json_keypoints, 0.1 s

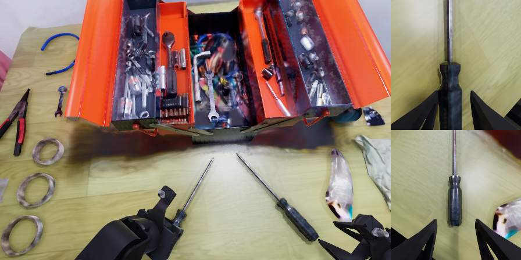R 245 -197 104, 40 32 -86, 63 -78 0, 51. L 251 147 33, 9 -45 -89, -48 -80 36, 42. Camera 289 93 556, 40 0 -92, 1 -100 0
{"right": {"points": [196.7, -235.7, 206.7, 222.3, -169.4, 103.7, 267.0, -224.9, 103.7]}, "left": {"points": [239.9, 201.1, 139.2, 236.3, 122.3, 43.6, 265.8, 171.8, 21.6]}}

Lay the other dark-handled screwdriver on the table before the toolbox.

{"right": {"points": [196.7, -235.8, 206.8, 222.0, -169.2, 103.7, 267.2, -225.3, 103.7]}, "left": {"points": [235.7, 219.9, 170.0, 232.6, 141.4, 74.1, 262.7, 192.2, 52.2]}}
